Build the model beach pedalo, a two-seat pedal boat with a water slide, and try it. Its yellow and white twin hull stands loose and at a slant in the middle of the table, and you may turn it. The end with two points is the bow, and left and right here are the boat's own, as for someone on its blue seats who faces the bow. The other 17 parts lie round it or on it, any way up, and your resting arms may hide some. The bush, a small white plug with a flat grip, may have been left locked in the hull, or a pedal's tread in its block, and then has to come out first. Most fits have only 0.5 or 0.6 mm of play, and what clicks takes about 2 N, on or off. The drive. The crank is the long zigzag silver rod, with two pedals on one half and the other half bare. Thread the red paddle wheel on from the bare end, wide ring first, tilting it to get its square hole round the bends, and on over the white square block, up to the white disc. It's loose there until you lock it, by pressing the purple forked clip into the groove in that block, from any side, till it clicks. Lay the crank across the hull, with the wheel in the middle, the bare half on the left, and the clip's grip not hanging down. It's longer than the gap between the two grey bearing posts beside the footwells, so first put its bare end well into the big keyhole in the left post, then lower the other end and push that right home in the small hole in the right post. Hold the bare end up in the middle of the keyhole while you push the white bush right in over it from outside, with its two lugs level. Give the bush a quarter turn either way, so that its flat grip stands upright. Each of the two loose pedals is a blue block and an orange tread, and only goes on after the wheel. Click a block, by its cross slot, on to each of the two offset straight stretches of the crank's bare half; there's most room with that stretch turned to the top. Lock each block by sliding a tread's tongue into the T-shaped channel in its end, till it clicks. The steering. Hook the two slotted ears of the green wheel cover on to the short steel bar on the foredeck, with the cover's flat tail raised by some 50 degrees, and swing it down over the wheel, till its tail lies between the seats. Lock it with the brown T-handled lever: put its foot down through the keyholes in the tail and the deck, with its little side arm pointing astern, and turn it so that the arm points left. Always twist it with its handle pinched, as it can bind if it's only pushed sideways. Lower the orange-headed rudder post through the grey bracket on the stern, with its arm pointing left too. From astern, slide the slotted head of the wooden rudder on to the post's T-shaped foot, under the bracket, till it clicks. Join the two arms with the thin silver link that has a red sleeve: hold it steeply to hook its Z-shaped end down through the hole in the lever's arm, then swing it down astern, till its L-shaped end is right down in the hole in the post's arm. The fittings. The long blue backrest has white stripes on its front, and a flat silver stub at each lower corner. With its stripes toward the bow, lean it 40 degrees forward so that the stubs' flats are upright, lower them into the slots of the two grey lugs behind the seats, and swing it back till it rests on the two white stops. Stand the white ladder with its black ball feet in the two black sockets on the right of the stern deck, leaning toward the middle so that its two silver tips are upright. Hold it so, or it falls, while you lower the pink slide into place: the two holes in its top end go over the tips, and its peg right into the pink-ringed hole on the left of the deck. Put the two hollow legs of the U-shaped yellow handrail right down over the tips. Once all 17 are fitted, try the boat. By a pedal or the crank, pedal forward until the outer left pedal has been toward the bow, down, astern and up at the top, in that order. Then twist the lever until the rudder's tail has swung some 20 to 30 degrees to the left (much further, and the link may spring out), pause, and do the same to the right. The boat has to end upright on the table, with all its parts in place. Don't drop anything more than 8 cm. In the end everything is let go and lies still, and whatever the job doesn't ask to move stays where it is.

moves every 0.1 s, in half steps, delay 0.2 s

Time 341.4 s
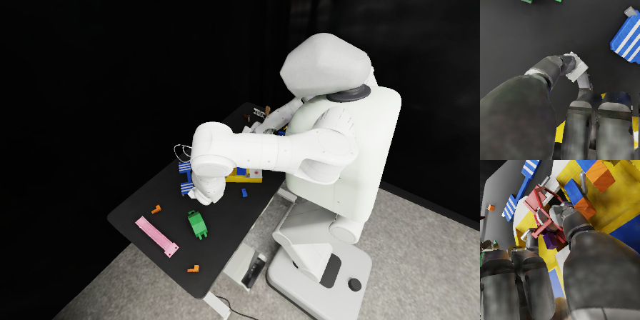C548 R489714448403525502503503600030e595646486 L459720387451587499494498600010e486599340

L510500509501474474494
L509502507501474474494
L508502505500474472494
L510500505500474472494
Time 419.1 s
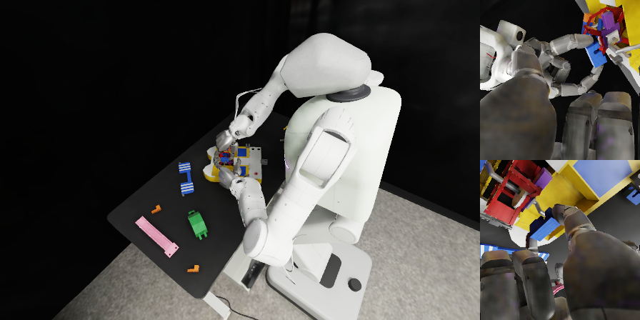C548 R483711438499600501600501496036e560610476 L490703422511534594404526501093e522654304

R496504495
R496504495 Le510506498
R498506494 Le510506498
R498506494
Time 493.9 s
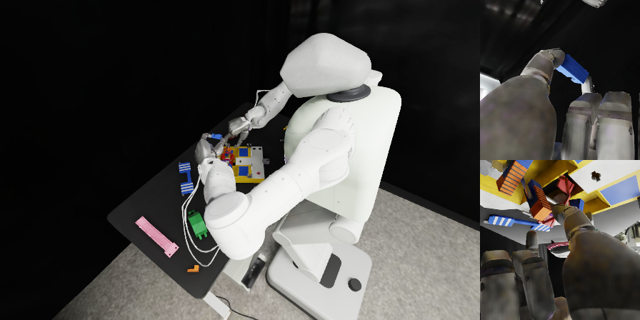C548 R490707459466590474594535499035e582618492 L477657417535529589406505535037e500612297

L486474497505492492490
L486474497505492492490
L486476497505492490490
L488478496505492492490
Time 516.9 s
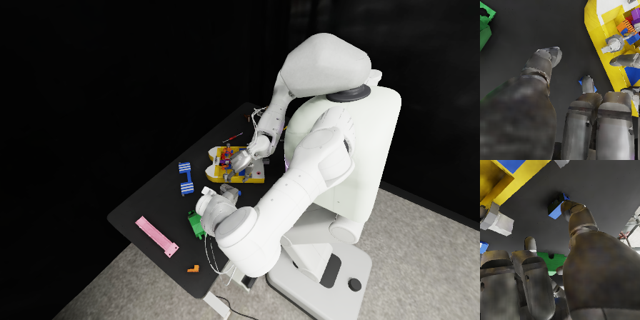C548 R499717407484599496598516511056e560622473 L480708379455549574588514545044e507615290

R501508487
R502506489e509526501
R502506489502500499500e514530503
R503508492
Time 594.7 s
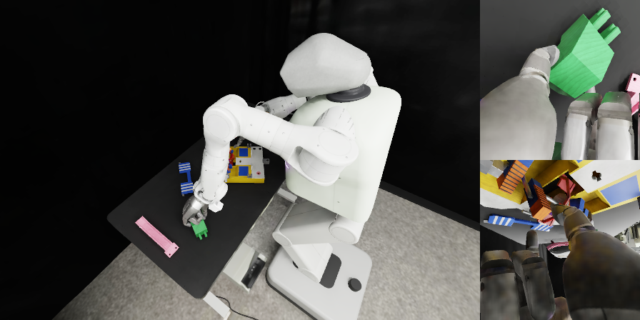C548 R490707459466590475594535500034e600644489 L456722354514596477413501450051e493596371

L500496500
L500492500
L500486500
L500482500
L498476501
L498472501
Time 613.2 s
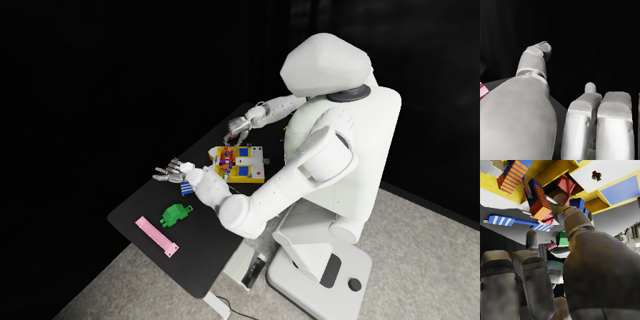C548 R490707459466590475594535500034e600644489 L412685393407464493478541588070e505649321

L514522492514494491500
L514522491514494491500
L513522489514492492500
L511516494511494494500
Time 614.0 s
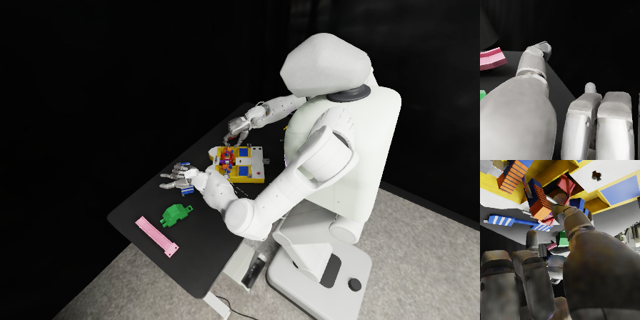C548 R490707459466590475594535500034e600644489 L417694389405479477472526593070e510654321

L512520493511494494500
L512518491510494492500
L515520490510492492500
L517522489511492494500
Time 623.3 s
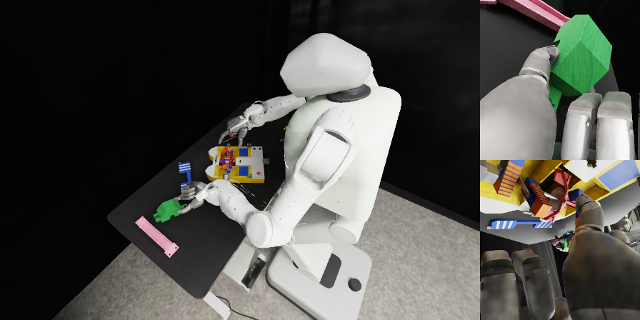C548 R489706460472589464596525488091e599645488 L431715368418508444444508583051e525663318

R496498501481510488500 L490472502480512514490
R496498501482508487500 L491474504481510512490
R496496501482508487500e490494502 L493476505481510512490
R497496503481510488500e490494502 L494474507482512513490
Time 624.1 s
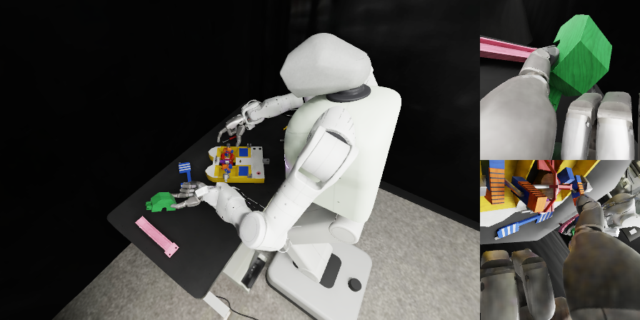C548 R488705462481580443595501470092e597645487 L428704370411478460455524586051e520659314

R498498501489506493500 L496484506490506508490
R498500501488506492500 L498484507490506508490
R496498501483508489500 L500478511485510512490
R496498501483508489500 L498474511484510515490
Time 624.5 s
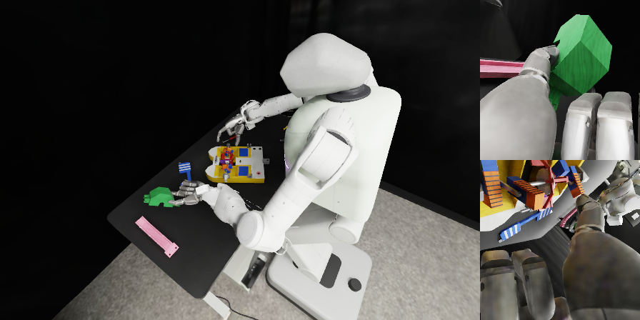C548 R488704462483574435593490465092e595646486 L427700372411466470459530586051e517657313

R498498501489506493500 L498484507490506508490
R498498501488506492500 L499484509490506508490
R499498503483508489500 L501478515485510512490
R497498503483508489500 L501476515484512515490
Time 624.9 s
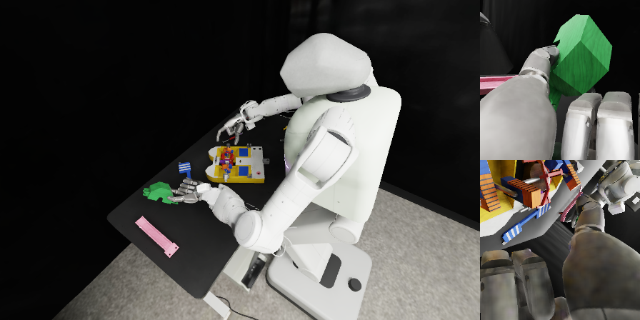C548 R487704463484568428590480462092e594646485 L427695374413456479461535585050e516655312

R498500501489506493500e493494503 L499486509489508511490
R498498501488506492500e493492503 L500486511488506509490
R498496505485508489500 L504480516485510512490
R497496503483508489500 L502476516486512514490
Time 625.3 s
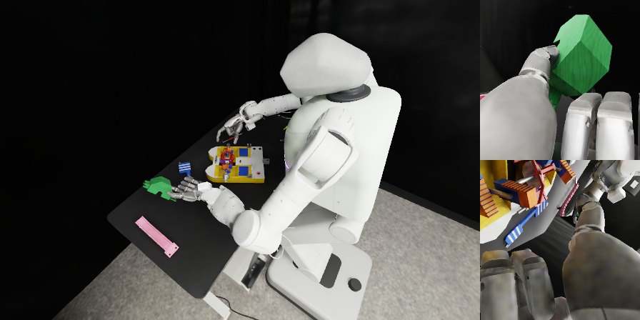C548 R487704463485561423587471460092e593646485 L427692376416448488464540584050e515654312

R498498501487506494500 L502486510491508510490
R498498501486506492500 L502486512491506510490
R496498501483508489500 L504482516485510512490
R496498501483510489500 L504478516484512515490
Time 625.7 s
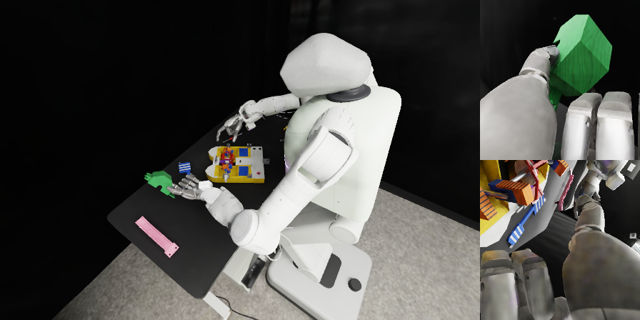C548 R486703464484554417582461459092e592647484 L428688379420440499466544583050e513652311

R498500501489506493500 L504486509491506510490
R499500503488506492500 L504488511491506510490
R496496501483508489500 L507484519486510514490
R496496501482508487500 L505480519484512515490
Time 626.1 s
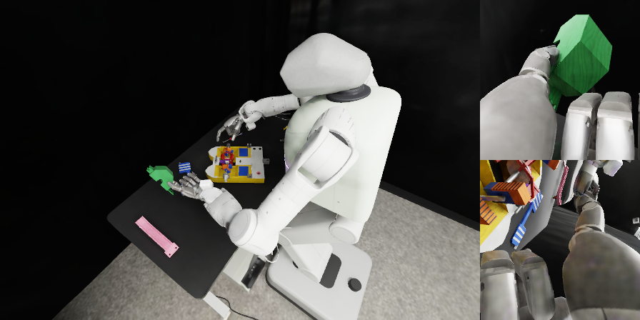C548 R486702464482545412576450459092e591647483 L429684383427433511467549581050e512650310

R498498501489504493500 L502488512490508508490
R498498501489506493500 L504488511490508508490
R499498503483510489500 L509486518486512514490
R499498503481510488500 L509484518483512517490
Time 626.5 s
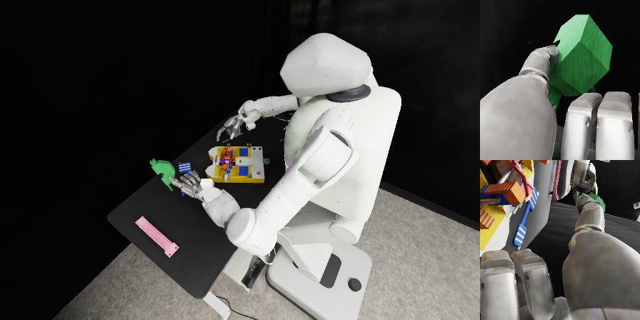C548 R485702465481537409571441461092e590648482 L431681386434428523469554578050e511649310

R496498501481508488500e491496499 L510486520482512515490
R496498501480510486500e489494500 L510486520482512515490
R495496504482510487500 L509486518484512515490
R497498503481508488500 L509488518484512515490
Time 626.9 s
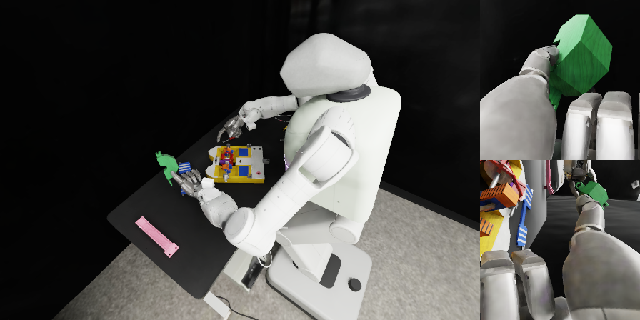C548 R484701465476525406562429466092e589648481 L433678390446425538469560574050e509646309

R497496503478510487500 L510488522481514518490
R498498501482508487500 L509490518484512515490
R498498501481510488500 L510492515484512515490
R496496501477512485500 L514494520479514519490
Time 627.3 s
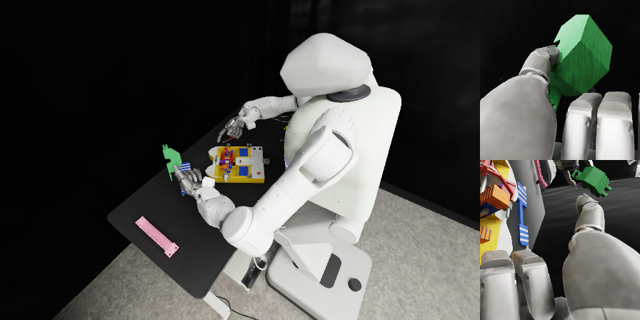C548 R484701466472514405552419473092e588649480 L435675394459425551468565569050e507644308

R497500503483508489500 L508496514483510513490
R498498501492502497500 L508496514483512513490
L512498521477516519490
L507498512485508512490
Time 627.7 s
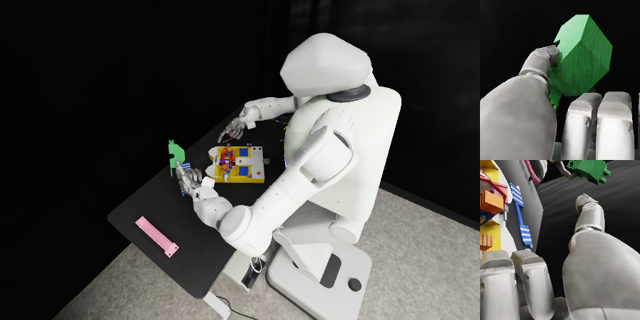C548 R483700467467505406545413480092e587650479 L438674398473429565467570564050e506642308

L506500511485508512490
L510502515477514519490
L504500511483508513490
L504504509485508512490
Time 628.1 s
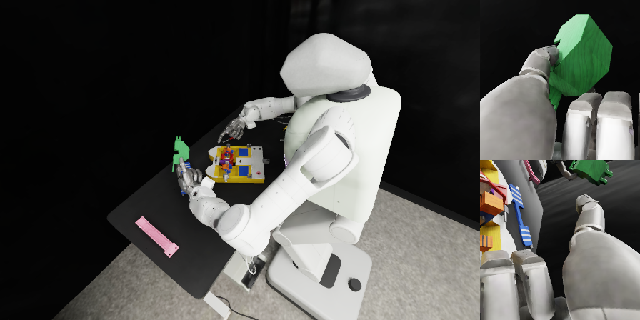C548 R483700467467505406545413480092e587650479 L440674401488436576464574556050e505640308

Re501492508 L507508512479512517490
Re501492508 L504504509483508513490
L503504507483506513490
L503508507480508514490
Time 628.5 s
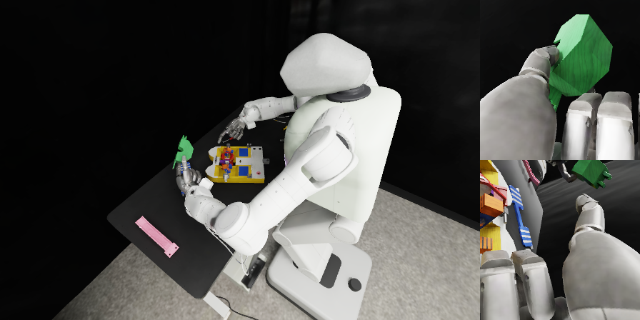C548 R483700466467505406545413480092e587649480 L441675403499445584460577550050e503638307

L500506506483508513490
L500508506483508513490
L500508506483508513490
L500506504485506512490
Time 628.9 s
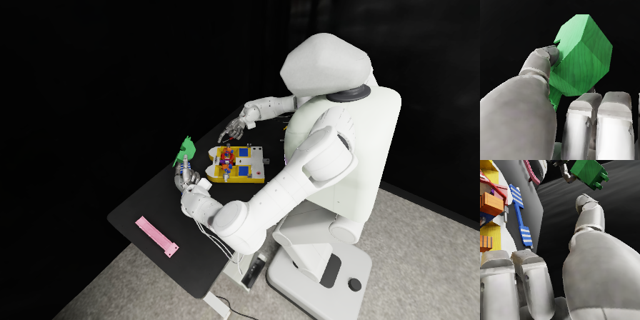C548 R483700466468505406545413480092e587649480 L442677405509458590455579542050e502636307

L499506503486504509490
L499506503488504509490
L499506503488504509490
L498506501488504509490
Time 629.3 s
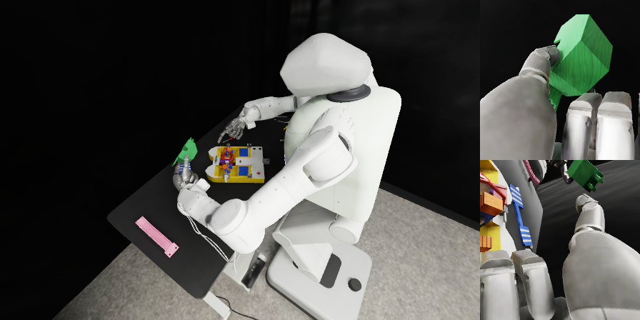C548 R483700467467505406545413480092e587649480 L442678406515467593451579536050e501634307

L498506501490504508490
L496506501490502508490
L497504503491502505490
L498504501491502505490
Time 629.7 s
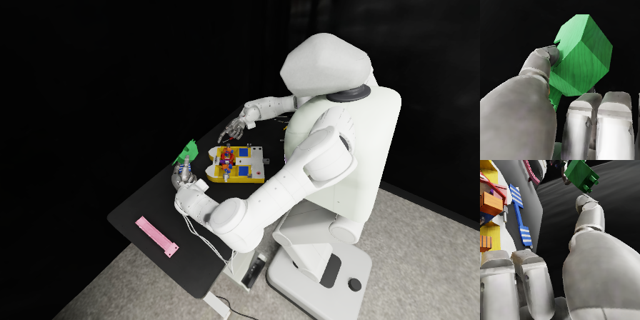C548 R483700467467505406545413480092e587649480 L442680406520476595446578531050e500633308

L498506501490502508490
L496506501490504508490
L496504501490504508490
L496504501490504508490
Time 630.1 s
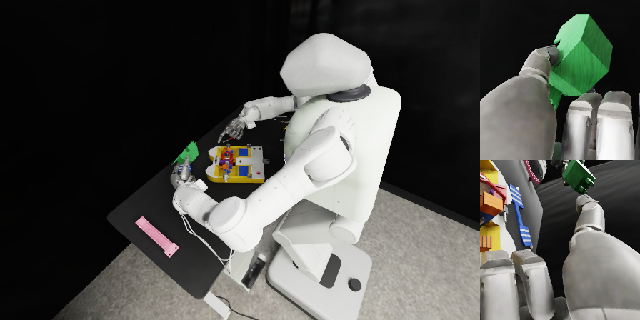C548 R483700467467505406545413480092e587649480 L441681406523484596443578527050e500632308

L496504501492502507490
hold
hold
hold
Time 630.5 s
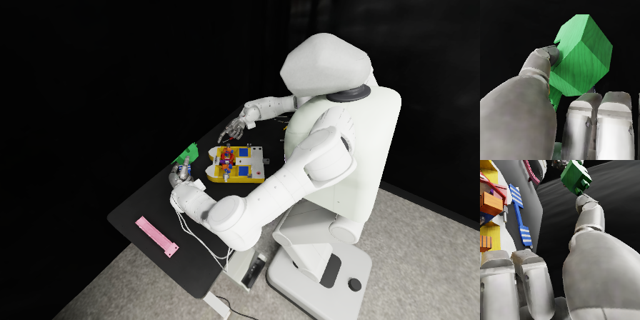C548 R483700467467505406545413480092e587649480 L441682407526490596440576524050e499631308

hold
L496508501487504511490
L493514503476508522490
L486512503473508525490
L486510503473508525490
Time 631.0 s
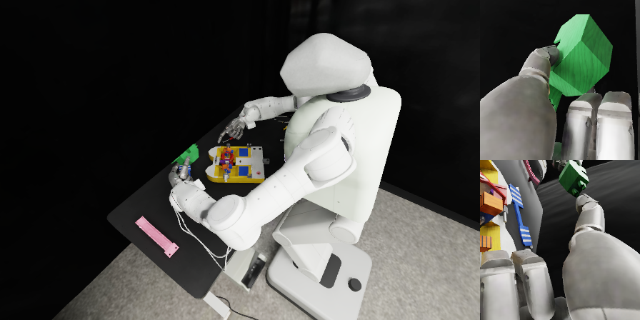C548 R483700467467505406545413480092e587649480 L440683407529501596434573519050e499630309

L487508505474510527490
L488508507476510526490
L489506511476510528490
L490504512476512528490
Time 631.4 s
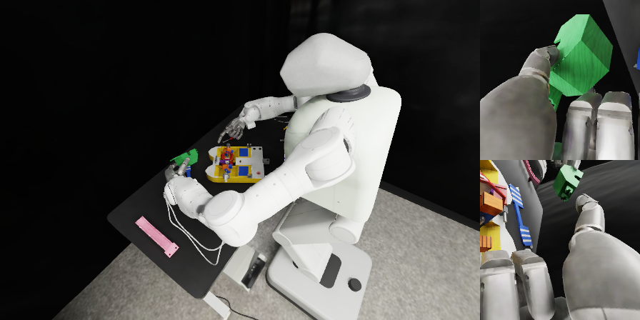C548 R483700467467505406545413480092e587649480 L438686408533526591422562511050e496628310

L491500516478512527490
L494500517481514529490
L497498520481516529490
L500498522483516528490
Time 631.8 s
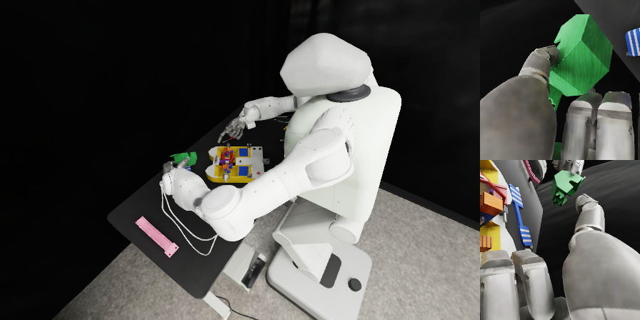C548 R483700467467505406545413480092e587649480 L436687411534548581411545510050e494625313

L504496526485518529490
L506496528485520529490
L505496518491512516490
L506496517492510514490
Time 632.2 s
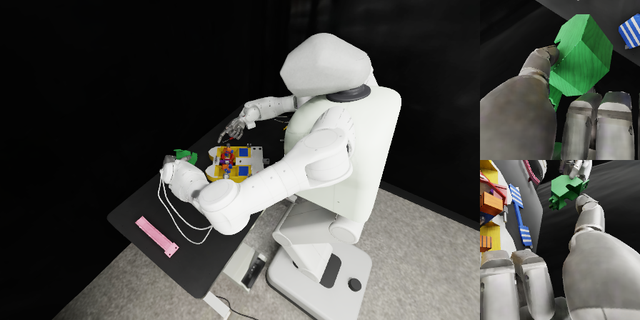C548 R483700467467505406545413480092e587649480 L437687415532562571406529516050e493624316

L510498520488516519490
L508496521492514518490
L510496520493514515490
L515498522492516518490
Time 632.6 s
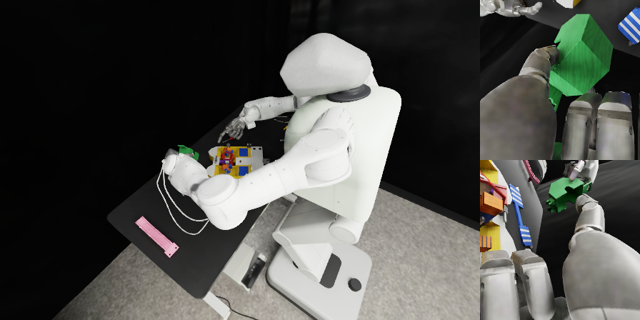C548 R483700467467505406545413480092e587649480 L438686419530572563405517525050e491622319

L515496522491516516490
L514498520493516515490
L517498521493518515490
L519498523491518516490
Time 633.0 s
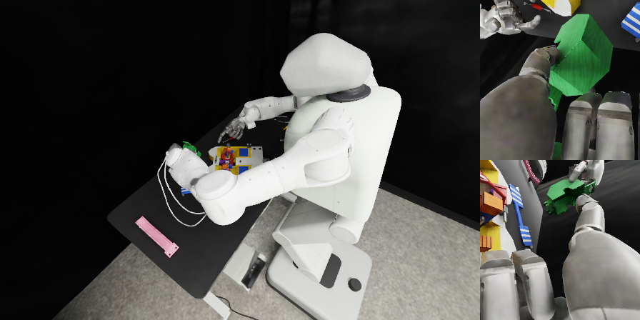C548 R483700467467505406545413480092e587649480 L441686424527579555407508536050e490621322

L519498523491518516490
L519498521493518515490
L520498520493518515490
Re500492506 L513500512495510510490
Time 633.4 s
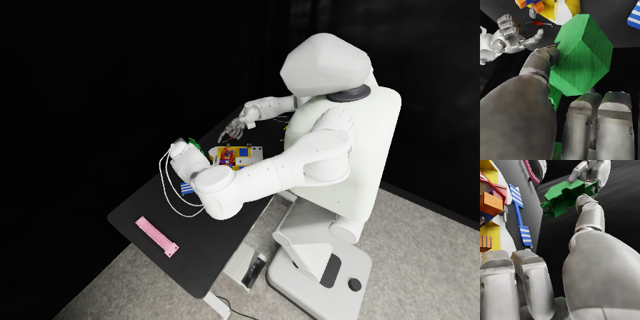C548 R483700467467505406545413480092e587649480 L445685428525585547411500546050e489620324

Re500492506 L513500512495512508490
L516502515494516513490
L522500519492518514490
L515500511495512508490
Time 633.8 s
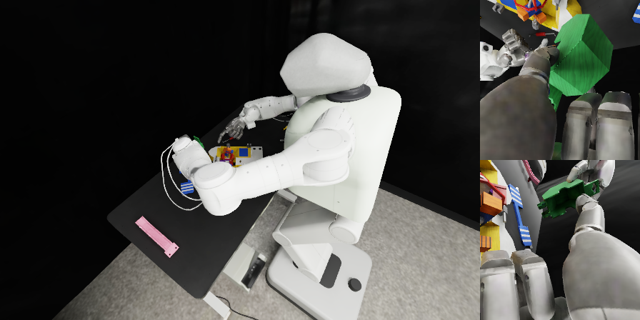C548 R483700467467505406545413480092e587648481 L449686431521589540418494557050e488618327

L515500511497512508490
L520502514494516513490
L523500517493520515490
L512500510495512508490
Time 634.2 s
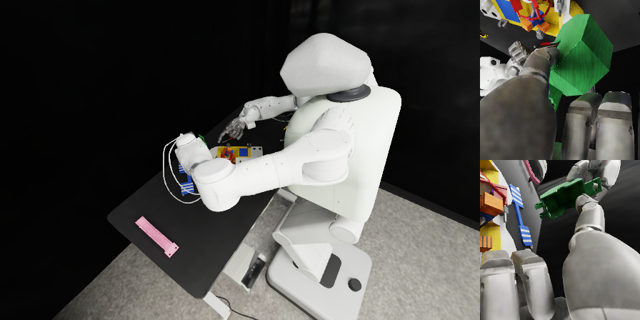C548 R483700466468505406545413480092e587648481 L453686434518592534425490566050e488617329

L514502510495512508490
L519504512492518514490
L525502516492520514490
L525502514492520514490
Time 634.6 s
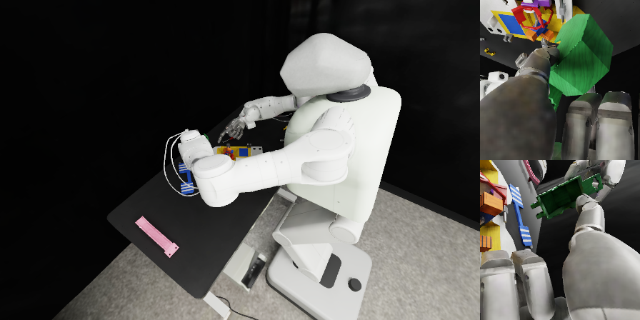C548 R483700467467505406545413480092e587648481 L456686436513595528435487575050e487616332

L526504512490520514490
L523504510492520514490
L524502512492520514490
L524504512490522514490e497480525
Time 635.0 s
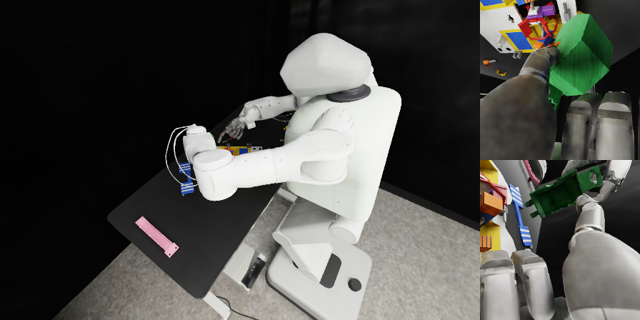C548 R483700467467505406545413480092e587648481 L461687439507598520448486584050e486613336

L523504510490520512490e498480522
L521500511492520514490
L525504510491522516490
L520502507492518514490
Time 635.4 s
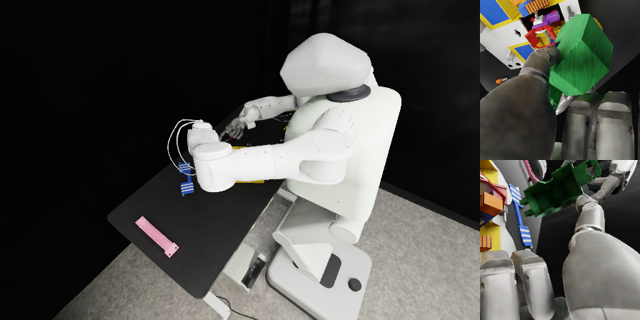C548 R483700467467505406545413480092e587648481 L466688441499599513463488592050e486611340

L520502507492516512490
L519504506492518514490
L520502507492518512490
L513500506495512508490
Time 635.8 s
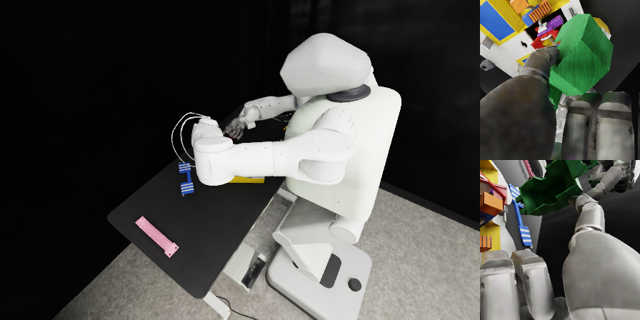C548 R483700467467505406545413480092e587648481 L470689442492599508475490596050e486609343

L512502504495512508490
L512504504495512508490
L513502506495512508490
L512500504495512508490
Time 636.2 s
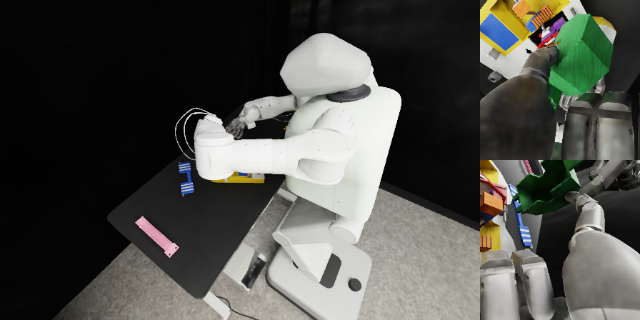C548 R483700467467505406545413480092e587648481 L474689443485599505487493599050e486607346

L511500502495510508490
L505504502496506506490
L501508502499504503490
L503510501499504503490
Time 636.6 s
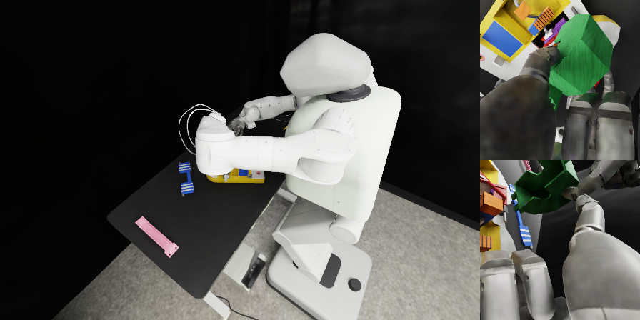C548 R483700467467505406545413480092e587648481 L476690444480598502494496600050e486606348

L503508501
L501506502499504503490
L500508500
L503508501499502503490
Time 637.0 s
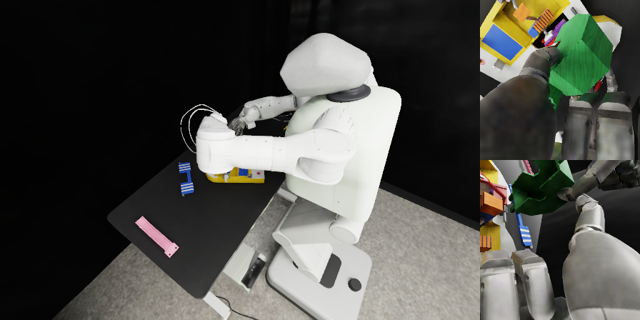C548 R483700467467505406545413480092e587648481 L476691444478598502496497600050e486606350

L501506502499502503490
L501506502499504503490
L500506500
L502506499498502501490
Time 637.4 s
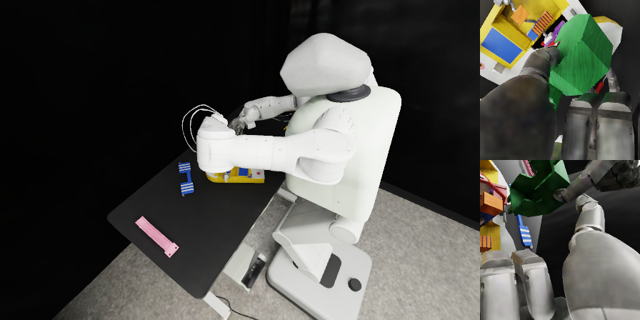C548 R483700467467505406545413480092e587648481 L476693444477597502499498600050e486606351

L501508502499502503490
L501508502499504503490
L501506502
hold
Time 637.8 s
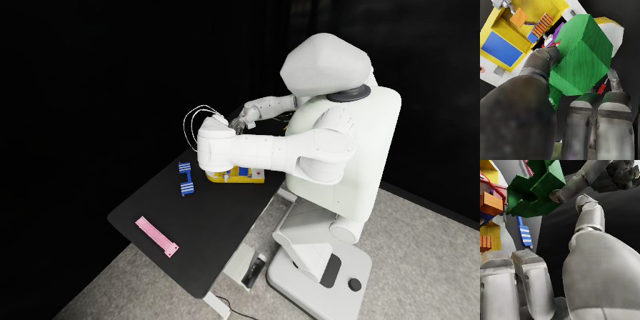C548 R483700467467505406545413480092e587648481 L476694445476597501501499600050e487607352

hold
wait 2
L500504500498500501490
L501506497496498501490
L501504497
